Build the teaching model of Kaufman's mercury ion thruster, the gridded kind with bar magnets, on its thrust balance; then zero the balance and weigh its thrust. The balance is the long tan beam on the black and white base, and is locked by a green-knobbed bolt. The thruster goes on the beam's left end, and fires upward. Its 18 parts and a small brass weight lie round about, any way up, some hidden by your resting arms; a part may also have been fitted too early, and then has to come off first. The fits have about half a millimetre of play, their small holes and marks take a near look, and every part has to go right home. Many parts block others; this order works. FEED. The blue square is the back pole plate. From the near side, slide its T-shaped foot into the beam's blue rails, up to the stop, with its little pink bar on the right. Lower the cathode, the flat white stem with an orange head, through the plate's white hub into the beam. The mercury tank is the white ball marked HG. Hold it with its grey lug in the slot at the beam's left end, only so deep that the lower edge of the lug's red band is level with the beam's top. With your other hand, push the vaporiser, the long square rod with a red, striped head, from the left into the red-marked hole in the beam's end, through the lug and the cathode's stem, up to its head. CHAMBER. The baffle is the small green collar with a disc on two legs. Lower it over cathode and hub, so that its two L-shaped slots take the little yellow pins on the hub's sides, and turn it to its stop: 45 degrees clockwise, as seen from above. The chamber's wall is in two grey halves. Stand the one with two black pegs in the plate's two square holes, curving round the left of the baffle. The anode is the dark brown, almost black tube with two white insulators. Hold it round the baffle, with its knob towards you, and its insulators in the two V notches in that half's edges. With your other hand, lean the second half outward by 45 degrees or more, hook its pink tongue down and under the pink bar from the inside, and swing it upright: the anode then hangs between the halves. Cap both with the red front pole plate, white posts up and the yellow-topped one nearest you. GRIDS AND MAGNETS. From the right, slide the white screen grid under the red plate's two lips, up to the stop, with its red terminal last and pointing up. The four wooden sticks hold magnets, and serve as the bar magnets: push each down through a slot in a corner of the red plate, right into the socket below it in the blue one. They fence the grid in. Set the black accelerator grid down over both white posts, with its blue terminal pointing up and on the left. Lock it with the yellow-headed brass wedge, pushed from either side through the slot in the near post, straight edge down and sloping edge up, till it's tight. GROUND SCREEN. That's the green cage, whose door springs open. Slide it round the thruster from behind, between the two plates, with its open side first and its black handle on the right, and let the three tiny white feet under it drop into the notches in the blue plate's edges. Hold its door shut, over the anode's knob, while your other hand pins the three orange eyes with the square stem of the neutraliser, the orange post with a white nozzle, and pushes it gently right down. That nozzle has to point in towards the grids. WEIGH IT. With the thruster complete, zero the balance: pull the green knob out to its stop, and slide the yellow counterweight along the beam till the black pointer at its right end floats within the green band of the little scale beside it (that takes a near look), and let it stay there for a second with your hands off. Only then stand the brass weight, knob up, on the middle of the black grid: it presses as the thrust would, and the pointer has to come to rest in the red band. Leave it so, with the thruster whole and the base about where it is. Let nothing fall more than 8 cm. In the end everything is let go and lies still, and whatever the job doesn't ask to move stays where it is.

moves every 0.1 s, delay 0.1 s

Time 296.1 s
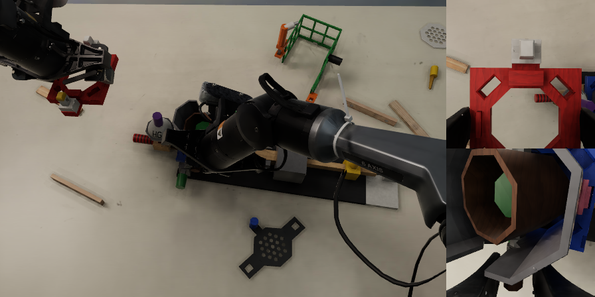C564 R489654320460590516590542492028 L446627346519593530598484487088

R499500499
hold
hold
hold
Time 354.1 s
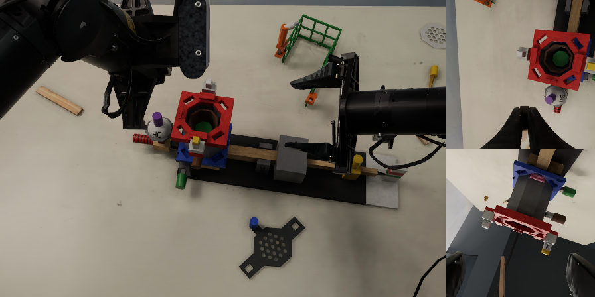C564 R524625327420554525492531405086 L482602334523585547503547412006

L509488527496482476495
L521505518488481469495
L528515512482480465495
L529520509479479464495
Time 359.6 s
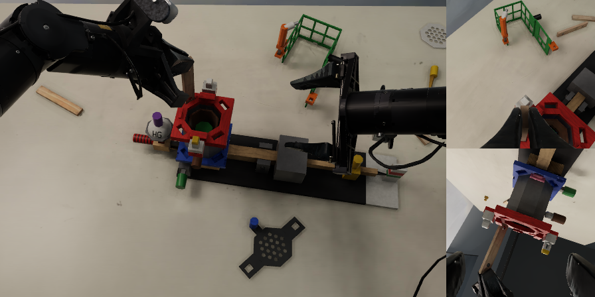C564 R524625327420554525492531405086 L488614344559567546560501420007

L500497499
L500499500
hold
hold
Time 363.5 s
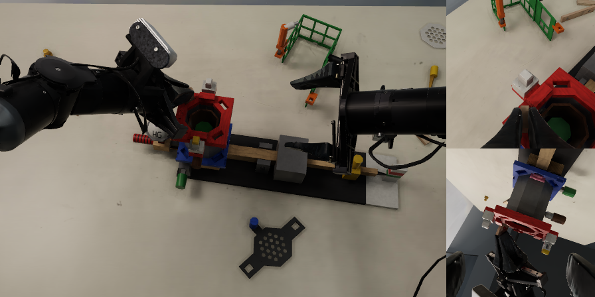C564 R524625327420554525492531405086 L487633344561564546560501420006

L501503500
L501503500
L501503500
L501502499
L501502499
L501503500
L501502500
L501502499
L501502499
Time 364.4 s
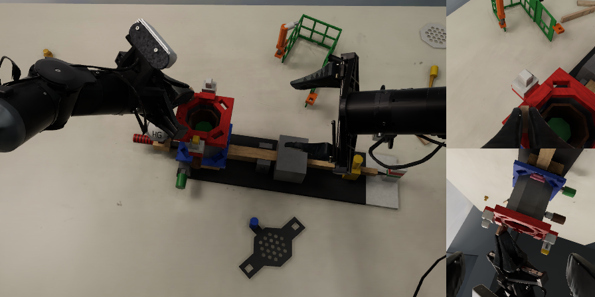C564 R524625327420554525492531405086 L487633344561564547560501420006

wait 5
L500500500500501500514
L500499499500500500507
hold
L500495500
L500493500
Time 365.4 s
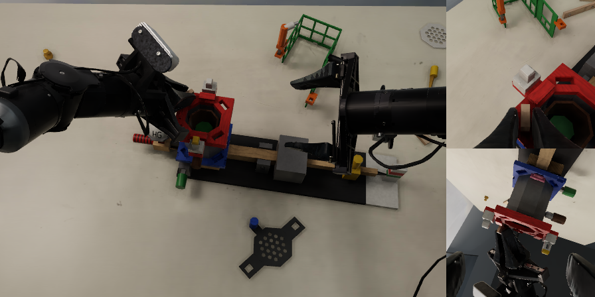C564 R524625327420554525492531405086 L487635344560565547560502420013

L500493500
L500493500
L500494500
L501494500
L500494500
L500495501
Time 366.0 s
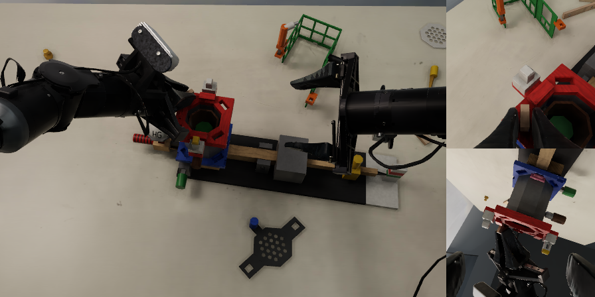C564 R524625327420554525492531405086 L487634343560565547560501420013

L500497501
hold
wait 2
L500500500500501500495
L500500500500501500495
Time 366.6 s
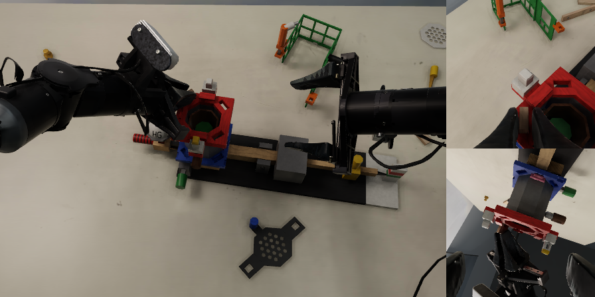C564 R524625327420554525492531405086 L487633344561564547560501420011

L500500500500500500495
L500501500500500500495
L500501500500500500495
L499501500500500500495
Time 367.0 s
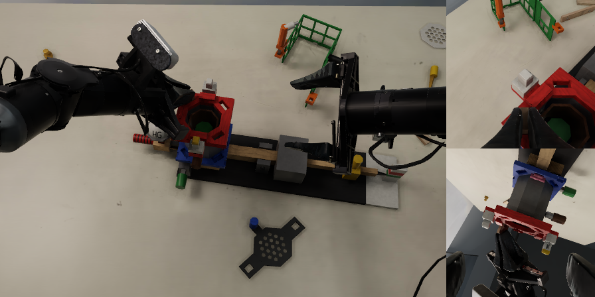C564 R524625327420554525492531405086 L487633343561564546560501420006

L500501500500500500495
L500502500500500500509
L500502500
L500503500
L500504500
L500504500
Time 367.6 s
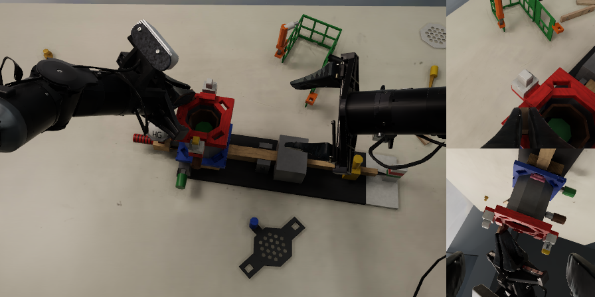C564 R524625327420554525492531405086 L487633344561564547559502420007

L500504500
L499504500
L499504500
L499504501
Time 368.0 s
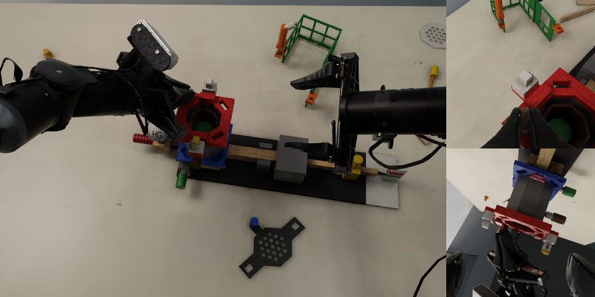C564 R524625327420554525492531405086 L487633344562563547559502420007

L499504500
L499503500
L499503500
L499503500
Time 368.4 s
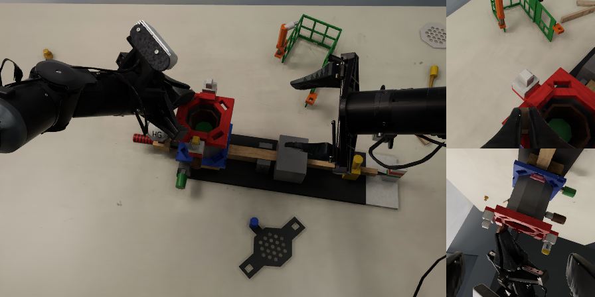C564 R524625327420554525492531405086 L487633344562563547560501420007

L500502500
L500502500
L500502500
L500502500
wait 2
L500501500500500500516
L500501500500500500516
L500500499500500500508
L501496500
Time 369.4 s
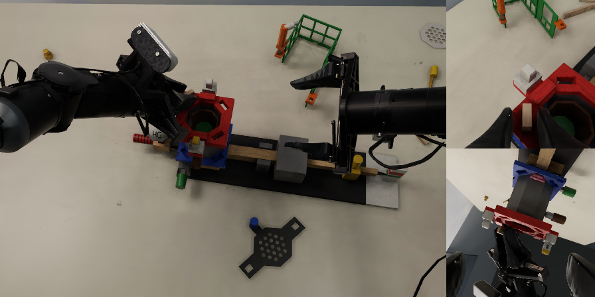C564 R524625327420554525492531405086 L487635344561565546560501420022

L501495500
L501495500
L501495500
L501494500
L496491498
L492488496
L486483491
L481480487499500500500
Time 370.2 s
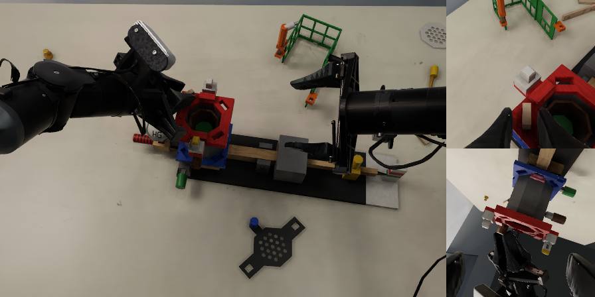C564 R524625327420554525492531405086 L486633343561564547560502420022

L479485489494497499522
L479491492490494499522
L480503501483489499511
L481508510479485499500
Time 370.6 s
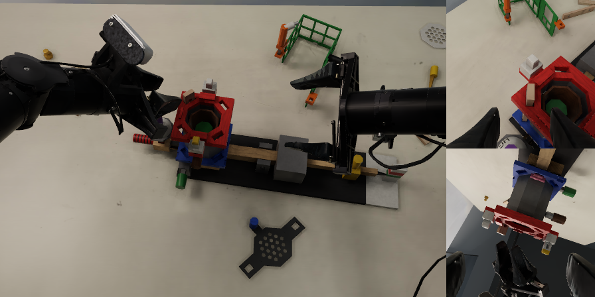C564 R524625327420554525492531405086 L479629340560566546564496423043

L480514516476481499500
L478521518473478499500
L475524518473476500500
L472525518473474501500
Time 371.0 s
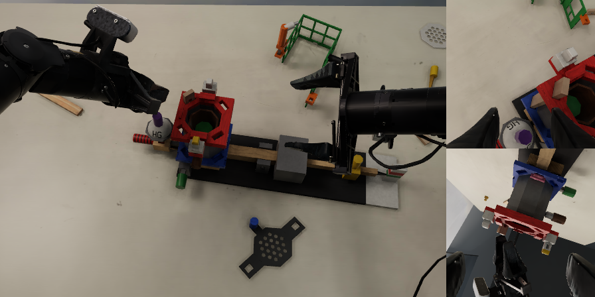C564 R524625327420554525492531405086 L473633345552576539578477442043

L469525519475472503500
L466524519476471504500
L463524518478469505500
L460524518479467506500
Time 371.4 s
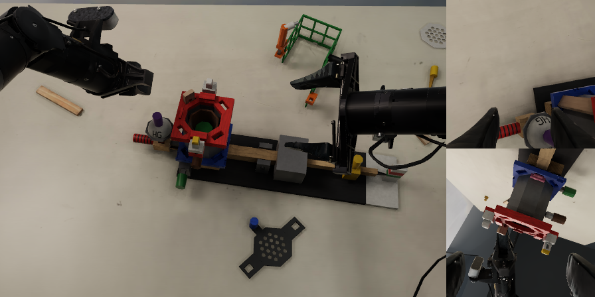C564 R524625327420554525492531405086 L463641351539587530591467476043

L457524518480465508500
L455524518482464508500
L452523517484463509500
L450521516486462510500
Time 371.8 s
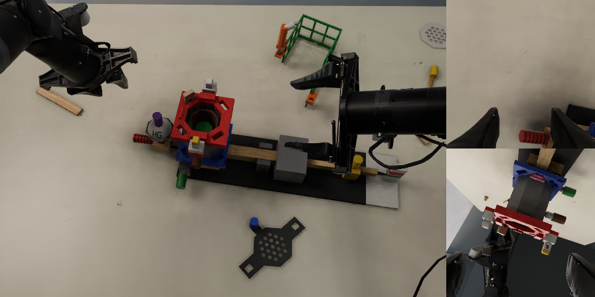C564 R524625327420554525492531405086 L449649357522595522594473520043

L448520515488460512500
L446519515490460513500
L446517514492460513500
L445515513494460513500
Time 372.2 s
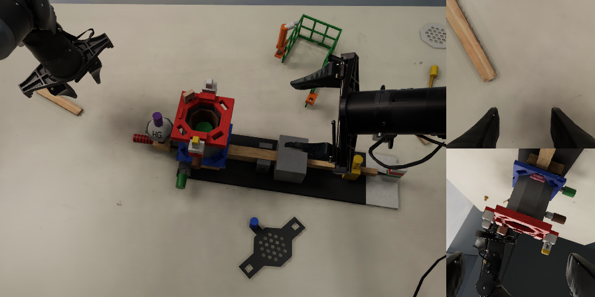C564 R524625327420554525492531405086 L433656361502599514579489561043

L454511509497467512500
L463507506498474510500
L478504503499485507500
L488501502500492504500
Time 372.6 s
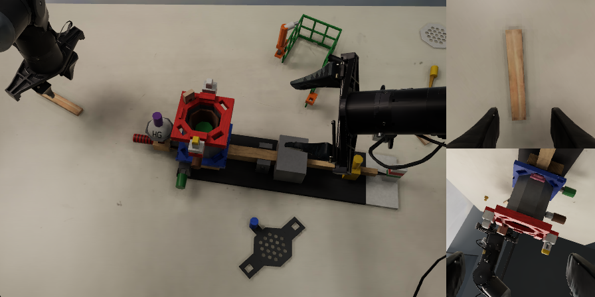C564 R524625327420554525492531405086 L420659364487599508554500584043

L493500501500497502500
L495500501
L495500501
L495500501
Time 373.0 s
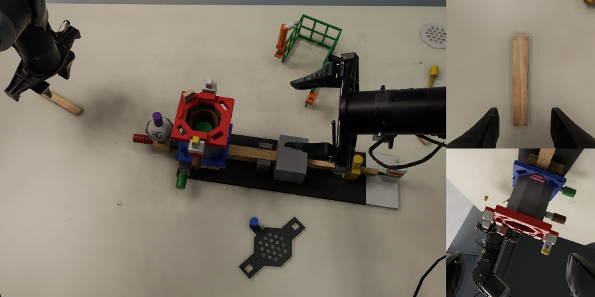C564 R524625327420554525492531405086 L419659364485599508551501586043

L496500501
L497500500
hold
hold
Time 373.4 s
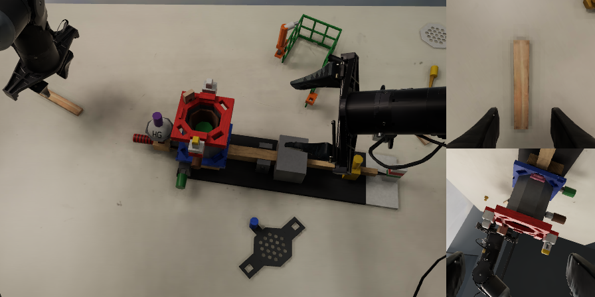C564 R524625327420554525492531405086 L418659364484598508550501586043

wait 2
L499506500
L498512501
L497523502
L495532502500501500500
L495534502
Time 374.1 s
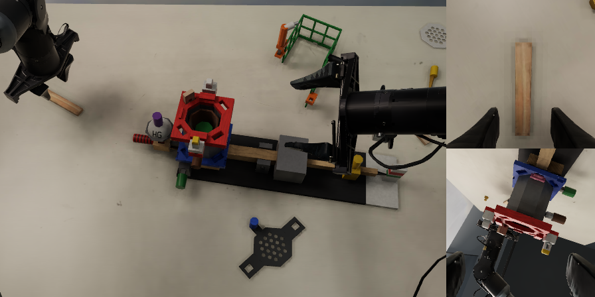C564 R524625327420554525492531405086 L417663364484598507550502587043

L496532502
L497522502
L499515502
L500508501
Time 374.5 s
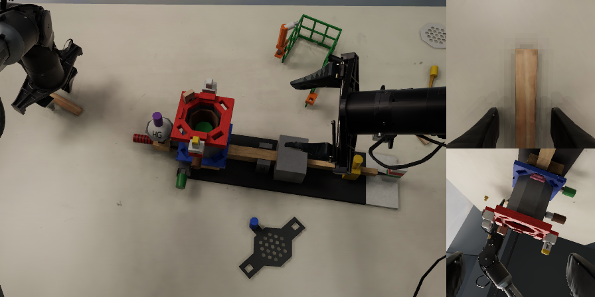C564 R524625327420554525492531405086 L415672365484599506550503586043

L500505500
L500503500500501500484
L500503499500501500484
L500503499500501500492
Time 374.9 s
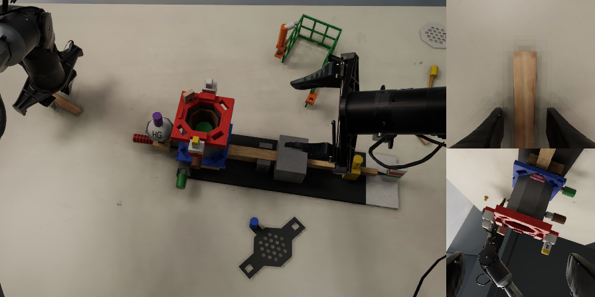C564 R524625327420554525492531405086 L415673365484598507550502586032

L500502499
hold
hold
L500501500500500500472
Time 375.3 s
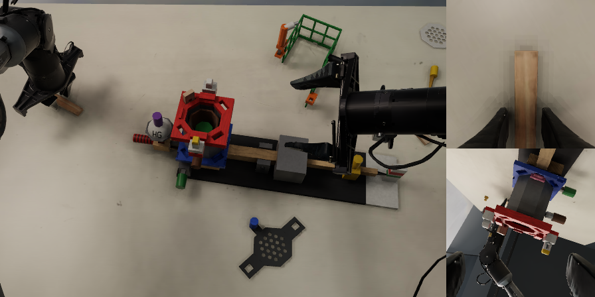C564 R524625327420554525492531405086 L415674365484598507550502586028

L500500500500500500472
L500500500500500500484
L500500500500500500484
L500500500500500500484
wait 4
R505510502501500494460 L500495500
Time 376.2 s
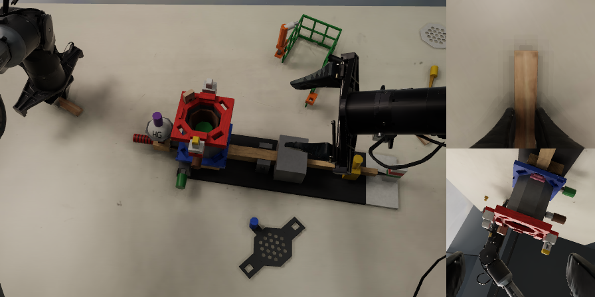C564 R524625327420554525492531405086 L415674365484598507550502586017

R510521504501500488460 L500490500
R523538512505501476462 L501480500
R534551519507501466481 L502470502
R544552528512501460493 L511465509503496497490
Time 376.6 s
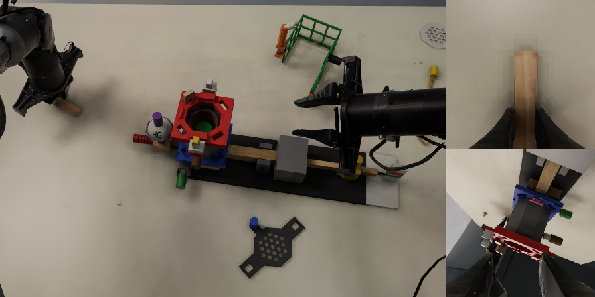C564 R529632329429565528496536407037 L415672364484599506550503586017

R549546535516500458500 L521466516505493493490
R548531543522497459500 L536475525506486487490
R545519548526495460500 L550482531507482483490
R534503553530491463500 L562490530506482480490
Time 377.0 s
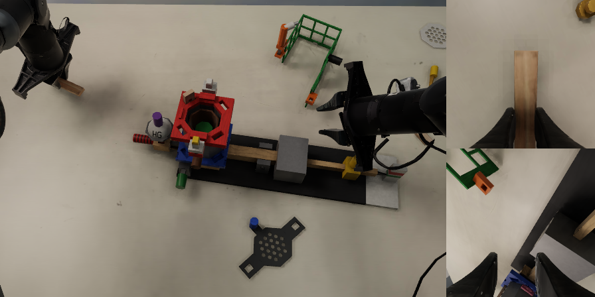C564 R543647340462583541517550415033 L420663371489599511542495590017

R525492555532489466500 L567495526504483478490
R510478556536485470500 L570496518504490477490
R498468556538483473500 L572496512505496478490
R480462549538478477500 L573495507506500478490
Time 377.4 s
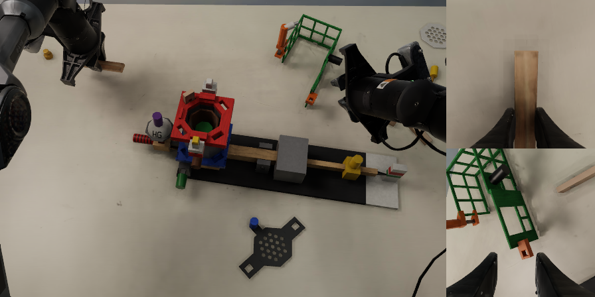C564 R551646356484573566547564440033 L439663379509598516524482595017

R467460542537474480500 L575495505508501479490
R450459530536470486500 L575494501508501478490
R439457520535467488500 L575489500509500478490
R430460507533466493500 L574483499510498478490
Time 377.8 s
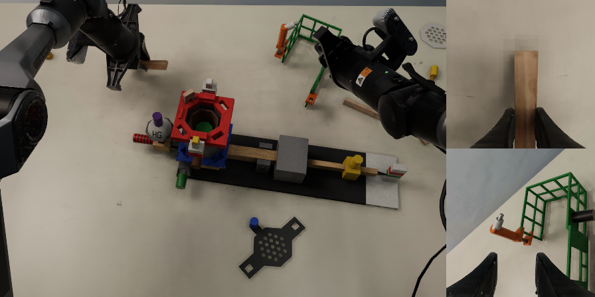C564 R542636368475547585572568483033 L462665380530593523518471594017

R425464496531465495500 L574480498511496478490
R434486490524469498500 L571480496510492478490
R444506488518473499500 L567481494509489478490
R464533491511483500500 L552483494507488482490
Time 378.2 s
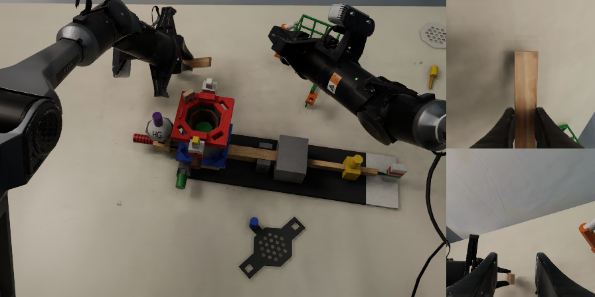C564 R521628368447523581572563529033 L484662379548581534505459591017

R480551495507490500500 L538485495505489487490
R492550496505496500500 L521486499504493492490
R498541496503499500500 L511488501503497495490
R499520498503500501500 L506489502502499497490
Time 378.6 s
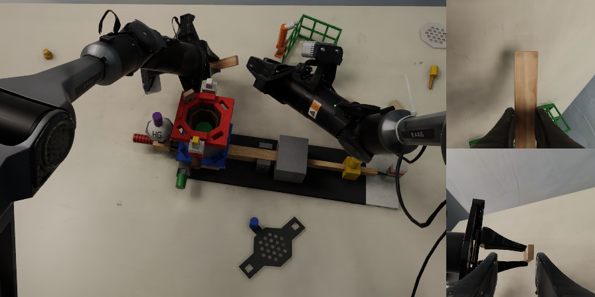C564 R514644365438519576569560541033 L495661377553573543490456589017

R498505499503500501500 L504490501
R498499499503500501500 L504490501
R498498499 L504490501
R498499499 L504491500
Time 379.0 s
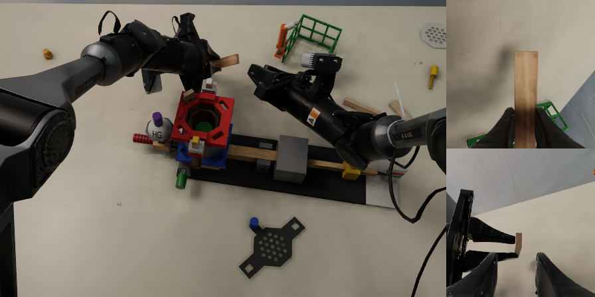C564 R515648366439518577569560541033 L496661378553573543489455589017

R497500499 L503493500
R498500499 L503496500
R498500499 L502499500
hold
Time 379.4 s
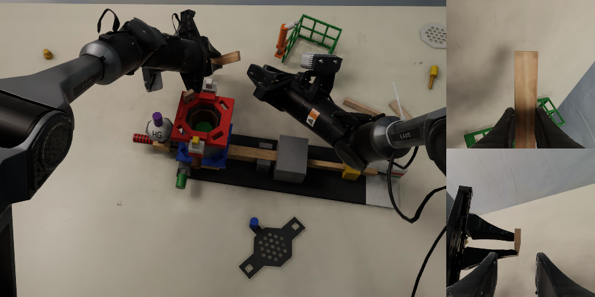C564 R515647365438517577568560542033 L496659378554572544488455588017

hold
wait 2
R497502505499499501500
R493503509
R486503518499498502500
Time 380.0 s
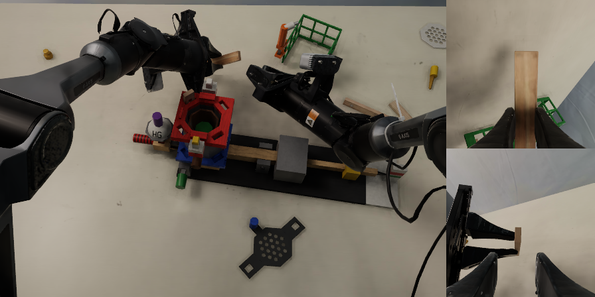C564 R514648366438517577568560542033 L496659378554572544488455588017

R481503525499497502500
R480504526
R481504523
R485503516
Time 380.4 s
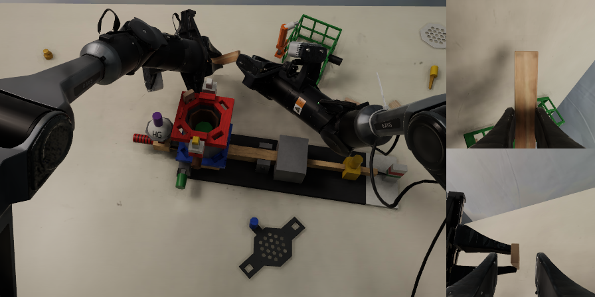C564 R509649373437515576566562542033 L496659378554572544488455588017

R489502511
R493501506
R497501503
R498500502500500500483
